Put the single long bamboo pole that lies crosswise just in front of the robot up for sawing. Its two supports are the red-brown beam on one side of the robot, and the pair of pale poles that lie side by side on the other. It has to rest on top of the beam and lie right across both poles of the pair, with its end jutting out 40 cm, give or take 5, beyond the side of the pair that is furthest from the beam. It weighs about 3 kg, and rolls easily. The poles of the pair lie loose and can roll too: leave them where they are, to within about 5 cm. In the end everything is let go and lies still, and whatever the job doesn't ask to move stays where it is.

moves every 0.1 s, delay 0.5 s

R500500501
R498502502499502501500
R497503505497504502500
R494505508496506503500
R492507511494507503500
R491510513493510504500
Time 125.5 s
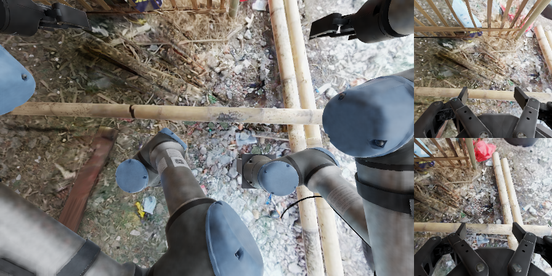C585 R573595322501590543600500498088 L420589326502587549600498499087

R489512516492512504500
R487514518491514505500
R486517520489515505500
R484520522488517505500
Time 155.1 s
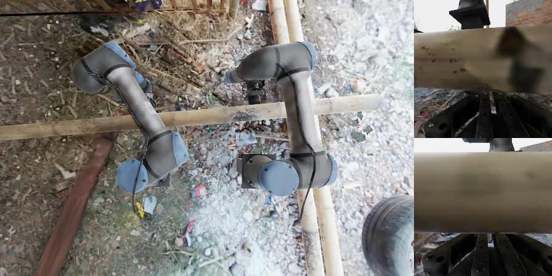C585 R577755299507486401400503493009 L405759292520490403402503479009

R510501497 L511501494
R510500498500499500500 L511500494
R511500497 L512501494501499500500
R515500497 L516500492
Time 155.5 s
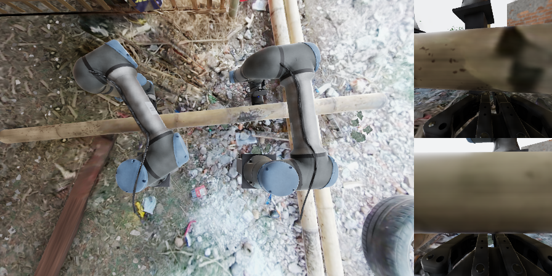C585 R582755299508486401400503492009 L410759289522490403403503478009

R514501497 L516500493
R515501498500499500500 L516500492
R515501498 L516500492500499499500
R515500497 L516500492
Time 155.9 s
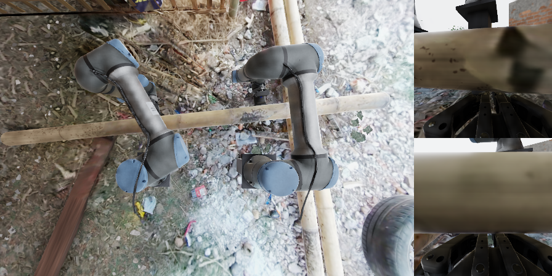C585 R586755298509486401400503491009 L415760287522490403403503477009

R509500497 L511500495
R510501497500499499500 L511501495
R511501498 L512502494500499500500
R515501497 L516502492
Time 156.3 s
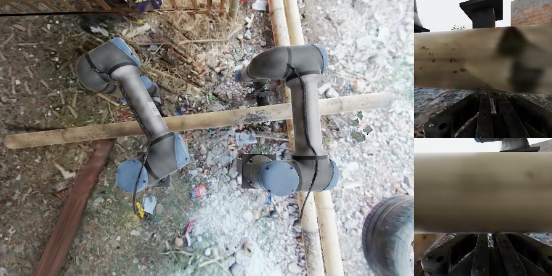C585 R592755297510486401401503490009 L420760285523491403403503476009

R514502497 L516502492
R514502497499499500500 L516502491
R515502497 L516502491500499500500
R515502496 L516502491
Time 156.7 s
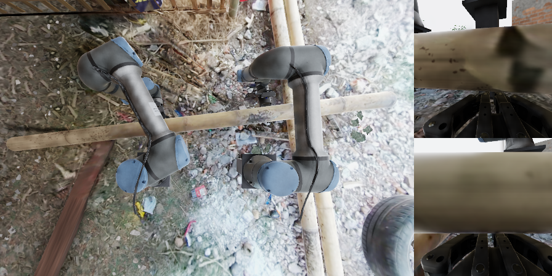C585 R595755297510486401401504489009 L424760283524491403403503476009

R510501496 L512502494
R510503497500499500500 L511503494500499499500
R511503497 L512505493
R514504497 L516506491
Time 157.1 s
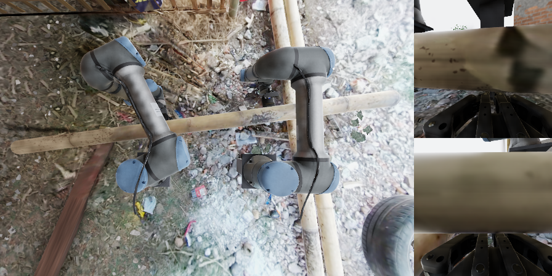C585 R601755296512486402401504488009 L430761280525491404403503475009

R510504497 L512505492
R507505497500500499500 L509506494500500499500
R506506497 L508508494
R505505497 L506506495
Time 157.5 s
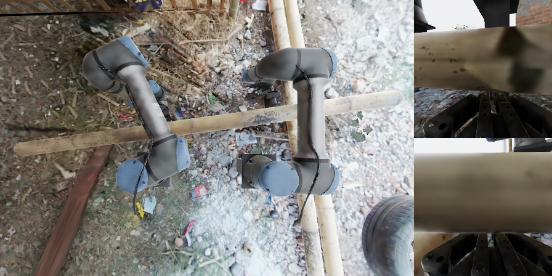C585 R605756296513486402401503487009 L434761279527492404404504473009

R502506498501500500500 L504507497501499500500
R500507498 L501508498
R500508498 L501509499502499500500
R500508499501500500500 L501508498502500500500
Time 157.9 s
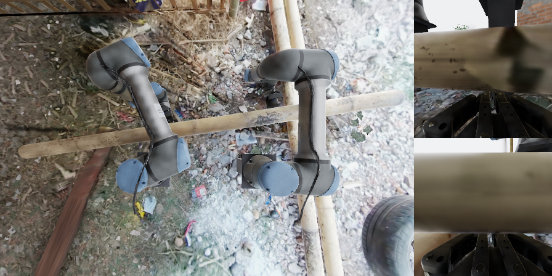C585 R608757295513487402401504486009 L437764277527492404404504473009

R500508499 L501508499
R500507499 L501506498
R500507499 L501506499501500500500
R500507499501500500500 L501505497
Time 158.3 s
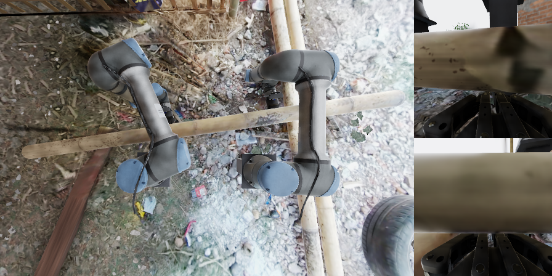C585 R609759295513488402401504486009 L438766277527493404404504472009

R500507499 L501506498502500500500
R500506498 L501504497
R500505499501500500500 L501504498
R499506499 L501503499501500500500
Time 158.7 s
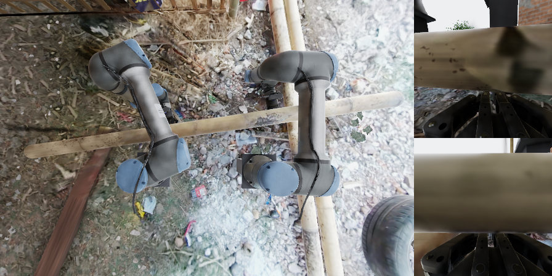C585 R609761295513489401401505487009 L438768278528496404404505472009

R499506500 L501504500
R499506500501500500500 L501505500
R500505499 L501505501501500501500
R500505499502500500500 L501505499
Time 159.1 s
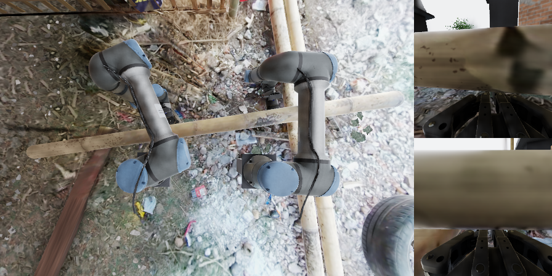C585 R609762296513490401401505486009 L438770278528498404404505472009

R500504499 L501505498
R499504499 L501504499
R499503500 L501505499501500500500
R499504501 L501505500
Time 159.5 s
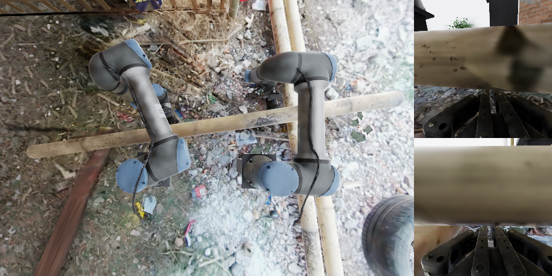C585 R609764296513492401401505486009 L438770278528499404404505472009

R499505500501500500500 L501505499502500500500
R499505500 L501504500
R499505499 L501505499
R500504501501500501500 L500504501501500501500
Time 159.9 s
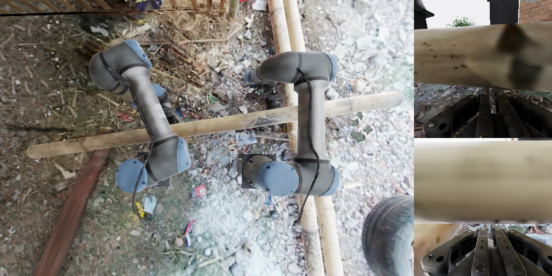C585 R609764296513493401401505486009 L438771279528499404404505472009

R499504499 L501505500
R499504499 L501504499
R499502499 L501503499
R500502499 L501503498
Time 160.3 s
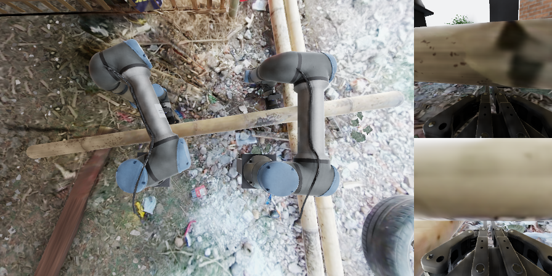C585 R609765297513494401401505486009 L438772279528501404404505472009

R500502499 L501503498
R500502499 L501502499
R500502499
hold
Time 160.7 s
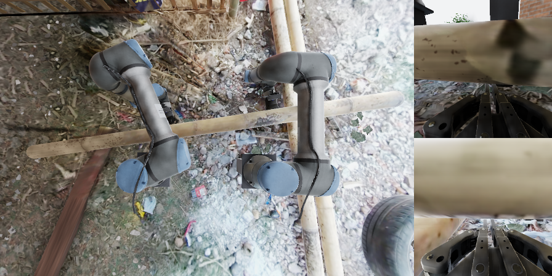C585 R609766297513494401401504486009 L437772280528501404404504472009

hold
hold
hold
R498501505501500500500 L499500504502500500500
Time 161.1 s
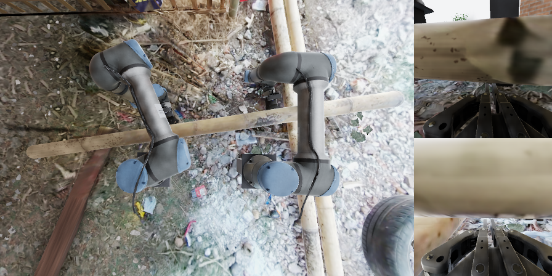C585 R609766297513494401401504486009 L438773279528502404404504472009

R496501511502500500500 L499500509
R494501516503500500500 L498500513503500500500
R494500516 L498500514503500500500
R495499512502500500500 L498499510
R495499512 L498499512502500500500
R494499512502500501500 L497498513502500501500
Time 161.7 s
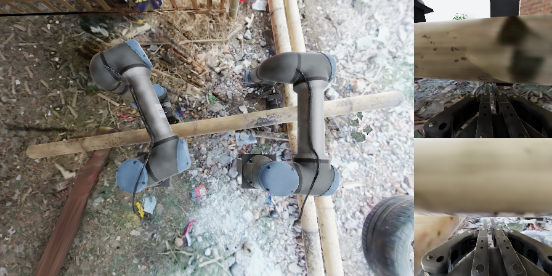C585 R608767298513496401401505486009 L438773280528503404404505473009

R492498516503500501500 L497498516503500501500
R492499515 L497498515503500501500
R492498517503500500500 L498499515
R494499515 L498498513502500500500
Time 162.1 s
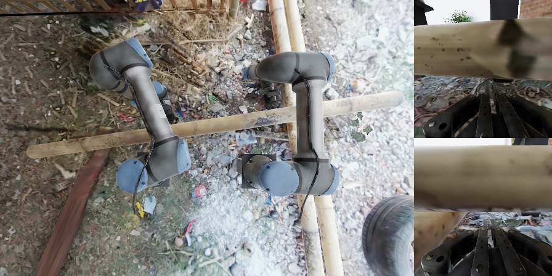C585 R606767303513498401401505487009 L437773284528505404404505473009

R493497512502500500540 L498496513503500500540
R493496515503500500540 L497495513503500500540
R492495514503499501540 L497494514503500500540
R493495516503499501540 L497494515502500500540
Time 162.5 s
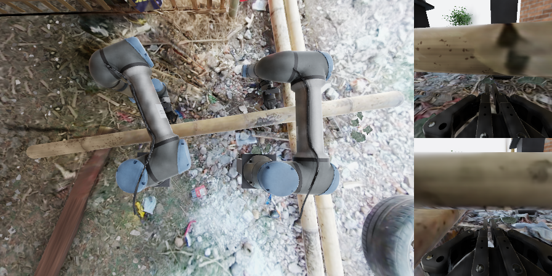C585 R604767309513501401401505487009 L436773289528508404404505473009

R493495516502500501540 L498494515503500500540
R494495514502500500540 L498495513502500501538
R494492513502500500529 L498492511503500501525
R495489512503500500516 L498489511503500501512
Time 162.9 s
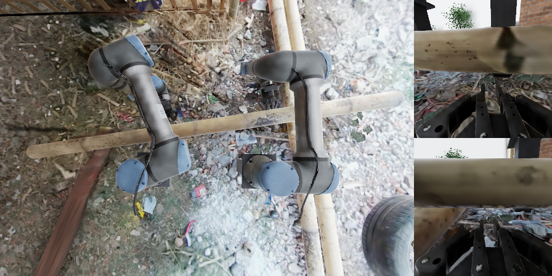C585 R602766313513504401401505487034 L436772293528511405404506473036

R495487513503500500500 L498487512503500500500
R495487512503500500500 L498487512503500500500
R495488512503500500500 L498487512
R496490509 L498490509
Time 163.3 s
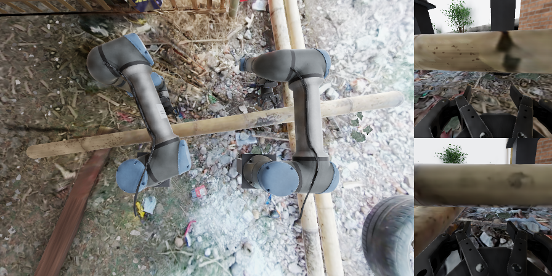C585 R600765317513506401401505487077 L435771297528514405404506473081

R497489508 L499490507502500500500
R497486506501500501500 L499488506
R498482508502500501500 L499485507
R497483507 L498485506502500500500
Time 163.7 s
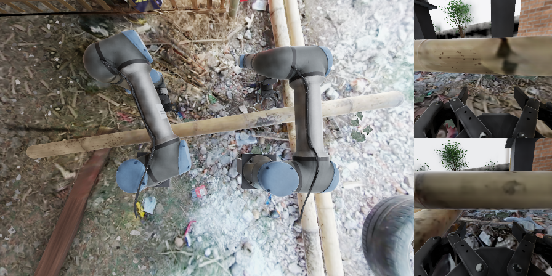C585 R598762321513510401401505487087 L435767301528517405404507473087

R498484508502499500500 L498485506
R498488505 L499490505
R499493503 L499495503
R499498501 L500498501
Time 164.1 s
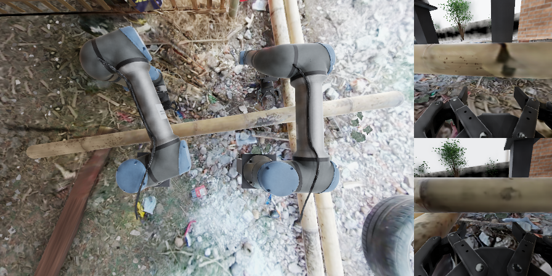C585 R597757324513512402401504488087 L434762304528519406404507473087

L499498501
hold
hold
hold
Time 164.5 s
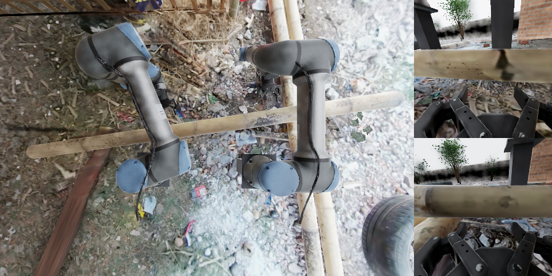C585 R597753326513514402401505487087 L434759305528520406404507473087

hold
hold
hold
hold
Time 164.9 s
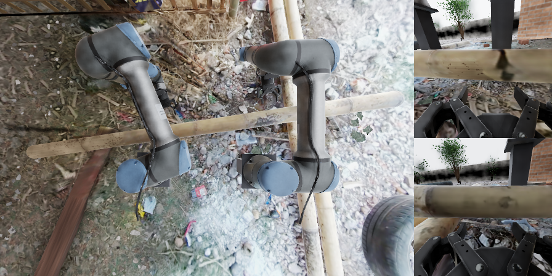C585 R596753326514514402401505487087 L434759305528520406404508473087

hold
hold
hold
hold
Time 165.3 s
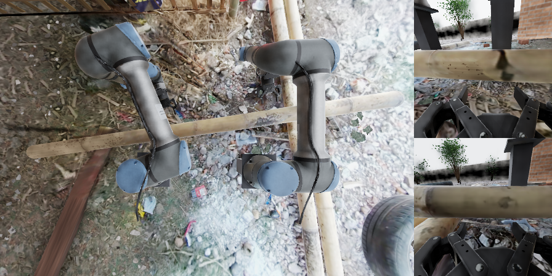C585 R596753326514514402401505487087 L434759305528520406404508473087

hold
hold
hold
hold
